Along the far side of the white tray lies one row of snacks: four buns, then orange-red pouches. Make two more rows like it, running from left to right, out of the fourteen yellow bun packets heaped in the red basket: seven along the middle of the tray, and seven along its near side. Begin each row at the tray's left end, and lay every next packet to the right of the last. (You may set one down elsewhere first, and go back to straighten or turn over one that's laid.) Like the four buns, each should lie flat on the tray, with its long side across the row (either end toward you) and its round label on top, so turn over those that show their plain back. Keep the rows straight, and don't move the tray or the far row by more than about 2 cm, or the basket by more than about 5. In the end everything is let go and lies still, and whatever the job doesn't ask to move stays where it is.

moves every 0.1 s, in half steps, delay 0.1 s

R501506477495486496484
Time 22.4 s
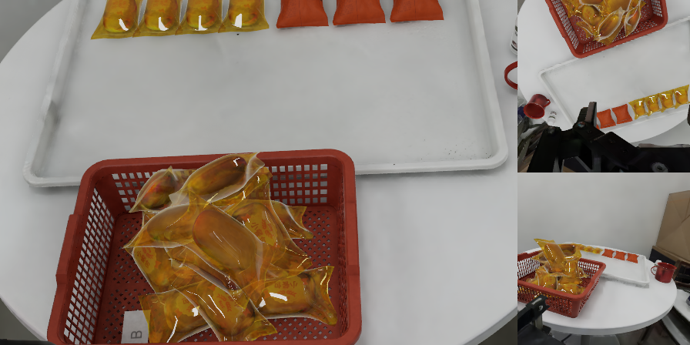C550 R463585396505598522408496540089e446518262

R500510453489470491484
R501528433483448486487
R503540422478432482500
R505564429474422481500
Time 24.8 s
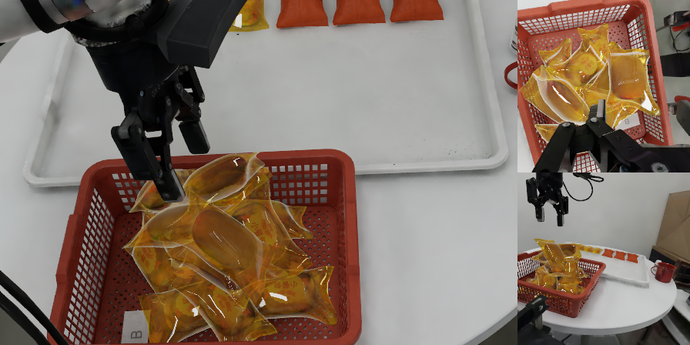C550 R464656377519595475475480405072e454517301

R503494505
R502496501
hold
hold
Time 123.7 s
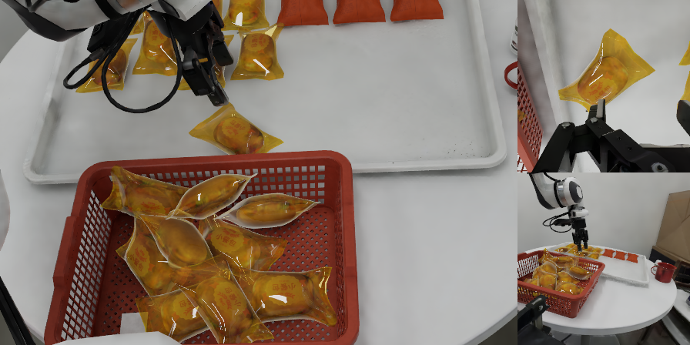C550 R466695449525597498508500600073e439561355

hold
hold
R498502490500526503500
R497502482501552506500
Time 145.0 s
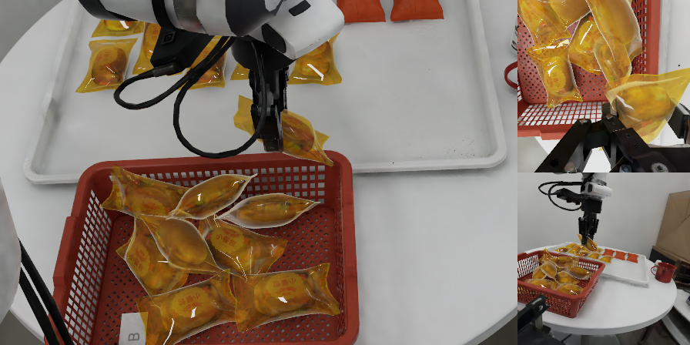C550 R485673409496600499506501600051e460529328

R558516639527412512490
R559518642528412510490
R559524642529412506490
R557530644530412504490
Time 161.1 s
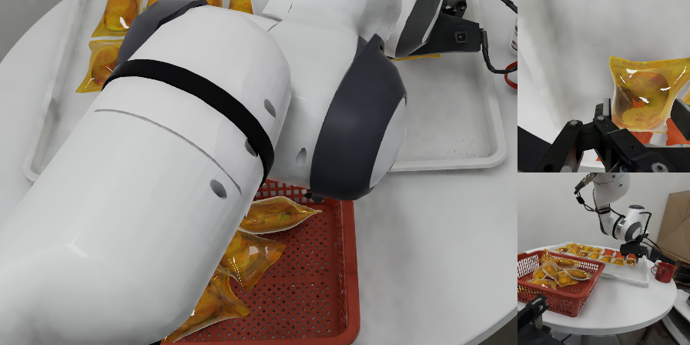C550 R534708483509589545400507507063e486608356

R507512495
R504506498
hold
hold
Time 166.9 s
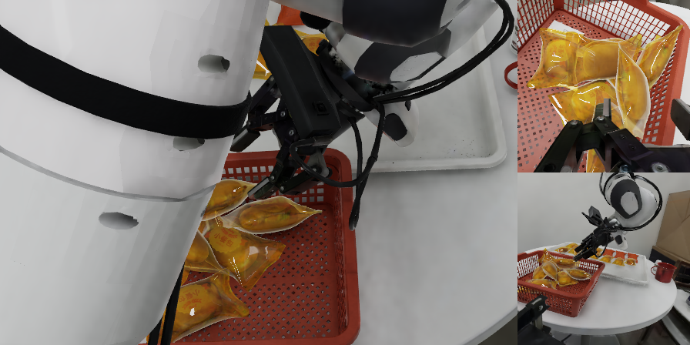C550 R472686403426567492468476592063e494550335

hold
R483520499500504497500
R466542500501508496500
R450558497501508496500
R437566492500506497500
R439560489
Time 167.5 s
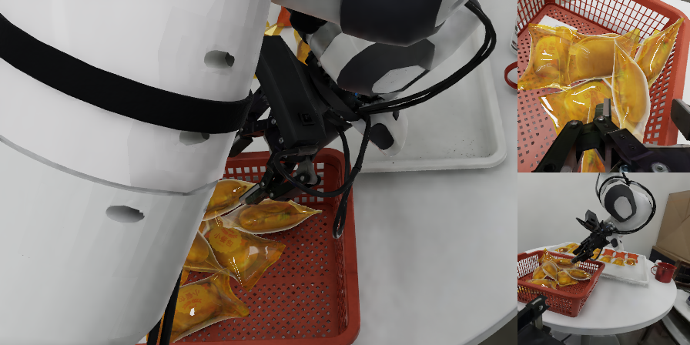C550 R468691404427568494471476592063e493552337

R445552488
R461536491
R474524494
R487508494501502498460
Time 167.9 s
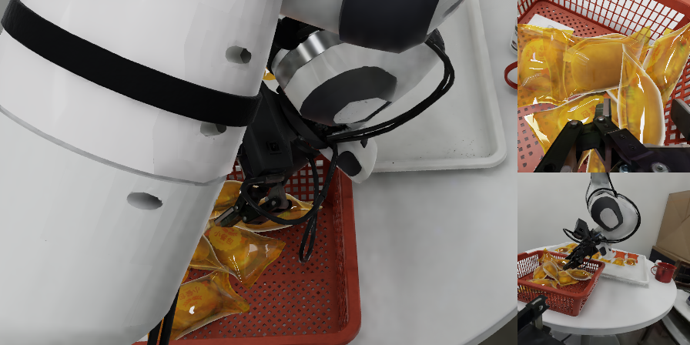C550 R460699403427568494471476593063e493556340

R495498493501502498460
R498496493501502498460
R498494490501500498460
R496492489501500498460
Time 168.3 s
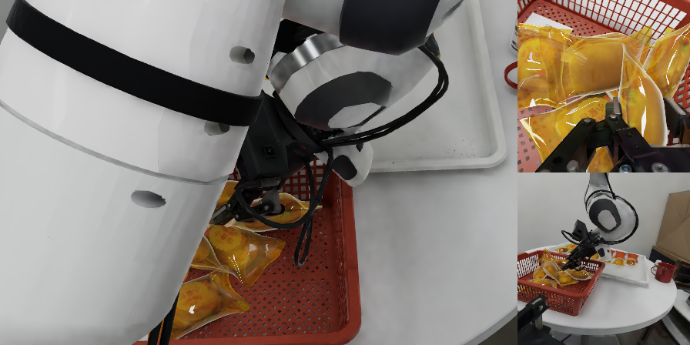C550 R459700403427568495471476593045e493557341

R497492487501500498460
R497490487501500498460
R499490486
R497488485
R498488483
R498486483
R498486483
R501472480
R502460476
R508442478
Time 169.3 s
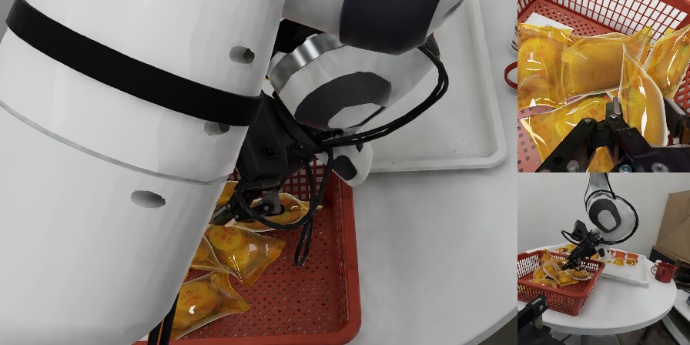C550 R459700403427568495471476593045e493557340

R513424482
R516410487
R515402489
R510420485
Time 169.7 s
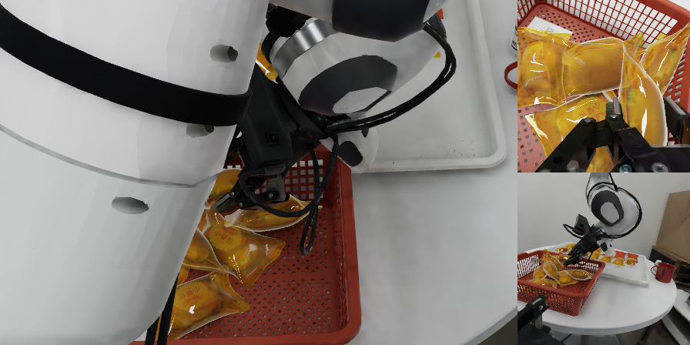C550 R461694404427568496470474592045e492552338

R504442480
R496464476494504501490
R493476474492504501490
R492480475492504501490
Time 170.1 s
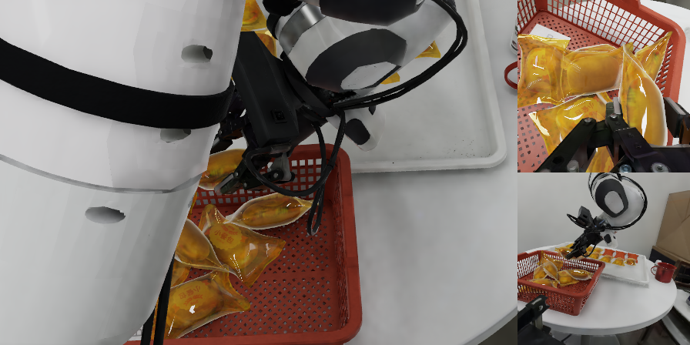C550 R463688405427569496470474592045e491548335

R495480481494502501490
R500482487
R502488494
R503494497
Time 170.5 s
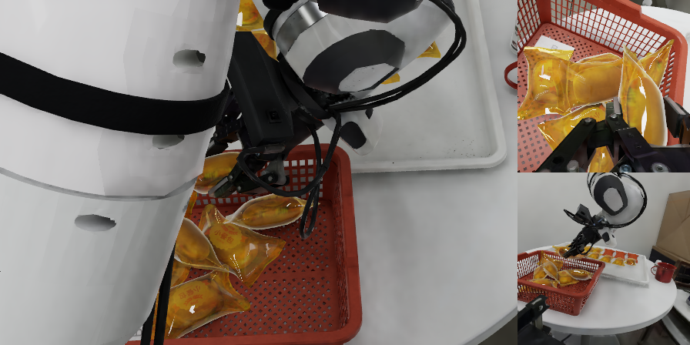C550 R462685402427568496472476593045e490546334

hold
R500504500
R500506500
R502506501
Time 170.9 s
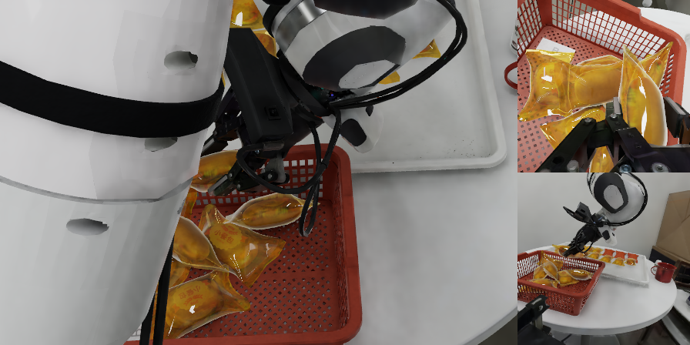C550 R462684402427568495472476593045e490545333

R502506501
R502506501
R502506501
R500506503
R500506503
R500506503
R500506503
R501504506
R501504506
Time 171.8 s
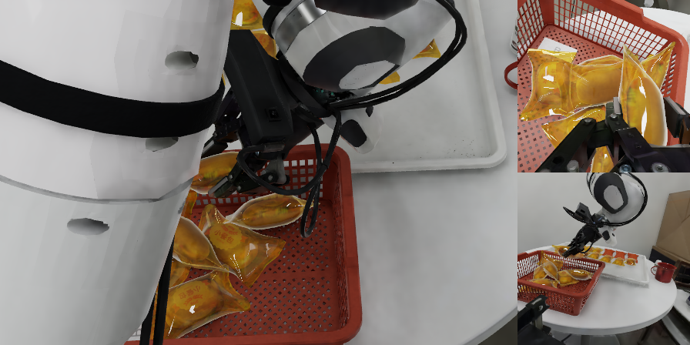C550 R462685401427568495471476593045e490545333

R502502507
R502502507
R502500504
hold
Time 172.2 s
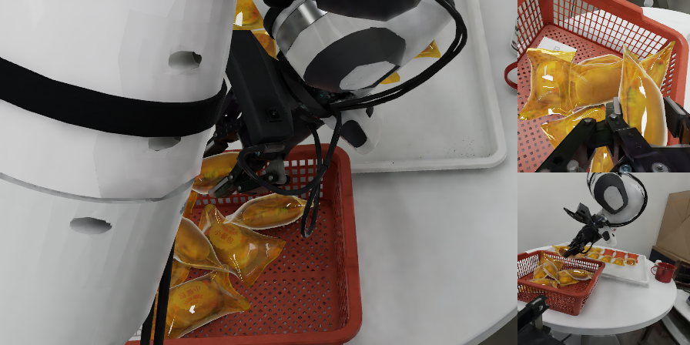C550 R462685401427568495471476593045e490546333

hold
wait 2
R507472501514494499490
R514442502530490499490
R536428501555480496490
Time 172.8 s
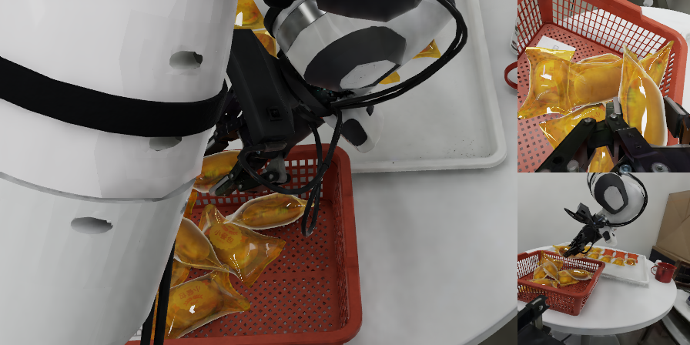C550 R462684402427568495470474592045e490545333

R558420496575474495490
R580434488587470489490
R591450482592468486490
R596468481593468481490
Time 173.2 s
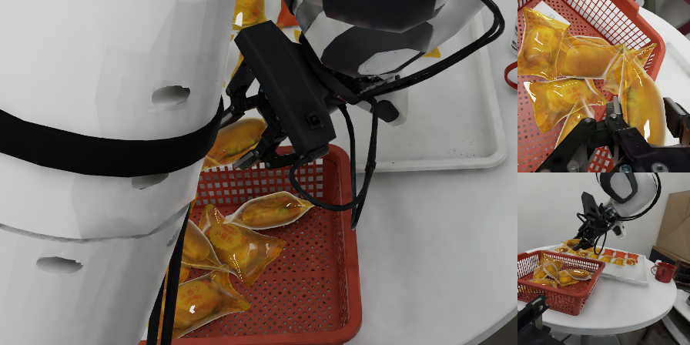C550 R471676405428569509458447573045e492540325

R599478484593468479490
R600486487593468476490
R601488491593468473490
R602494493591468469490
